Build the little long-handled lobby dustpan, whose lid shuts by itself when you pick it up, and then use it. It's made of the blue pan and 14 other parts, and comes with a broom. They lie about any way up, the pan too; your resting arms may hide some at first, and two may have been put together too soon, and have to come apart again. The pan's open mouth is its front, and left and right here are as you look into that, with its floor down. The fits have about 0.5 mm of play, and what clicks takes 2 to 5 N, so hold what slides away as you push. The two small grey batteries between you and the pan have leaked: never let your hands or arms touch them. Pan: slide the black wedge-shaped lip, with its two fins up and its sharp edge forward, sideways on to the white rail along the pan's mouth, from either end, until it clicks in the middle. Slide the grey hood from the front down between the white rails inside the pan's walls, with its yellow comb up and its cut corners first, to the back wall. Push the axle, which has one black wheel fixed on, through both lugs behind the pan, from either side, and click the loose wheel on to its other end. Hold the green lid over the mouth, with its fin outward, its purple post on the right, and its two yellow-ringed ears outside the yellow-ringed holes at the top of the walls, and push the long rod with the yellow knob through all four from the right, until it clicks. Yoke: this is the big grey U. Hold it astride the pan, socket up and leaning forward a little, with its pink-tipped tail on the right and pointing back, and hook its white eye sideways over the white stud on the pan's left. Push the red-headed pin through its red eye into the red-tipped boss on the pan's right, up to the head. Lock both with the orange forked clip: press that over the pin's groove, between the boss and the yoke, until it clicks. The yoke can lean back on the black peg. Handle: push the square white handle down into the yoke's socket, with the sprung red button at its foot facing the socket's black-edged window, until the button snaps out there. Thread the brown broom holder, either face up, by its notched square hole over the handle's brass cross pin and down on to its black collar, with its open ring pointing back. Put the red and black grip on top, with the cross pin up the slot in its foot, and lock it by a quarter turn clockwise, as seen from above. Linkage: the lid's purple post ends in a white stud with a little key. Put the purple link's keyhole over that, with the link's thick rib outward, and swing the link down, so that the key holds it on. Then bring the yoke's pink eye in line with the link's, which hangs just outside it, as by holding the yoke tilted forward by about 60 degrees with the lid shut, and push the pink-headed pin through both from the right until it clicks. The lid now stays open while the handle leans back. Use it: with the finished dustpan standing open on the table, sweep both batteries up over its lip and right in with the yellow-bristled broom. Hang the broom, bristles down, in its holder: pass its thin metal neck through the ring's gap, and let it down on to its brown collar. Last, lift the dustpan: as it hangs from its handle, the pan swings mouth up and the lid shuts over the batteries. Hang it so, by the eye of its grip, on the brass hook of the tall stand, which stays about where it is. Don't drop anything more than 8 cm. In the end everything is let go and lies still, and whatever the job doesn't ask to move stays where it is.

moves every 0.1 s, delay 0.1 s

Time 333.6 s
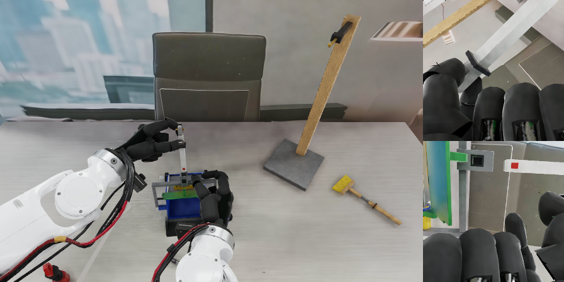C547 R498626339446471579445441441023e539614213 L487608355600498506495522597009e395590252

hold
hold
L499502500500499501494
L499504499499497502494
L500505498499497502494
